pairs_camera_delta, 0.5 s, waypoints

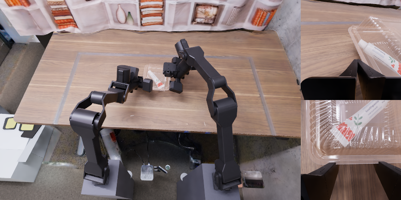R 105 -96 938, -34 37 86, 12 -89 43, 56. L -44 -114 946, 46 -38 80, 89 26 -39, 0. Camera 826, 0 -49 -87

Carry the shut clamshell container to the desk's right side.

R: position x=+24 y=+2 z=-2 rotation rx=+0.3 ry=-1.3 rz=+0.3 grip=+1 | L: position x=+32 y=-1 z=-1 rotation rx=-0.3 ry=+1.7 rz=+1.1
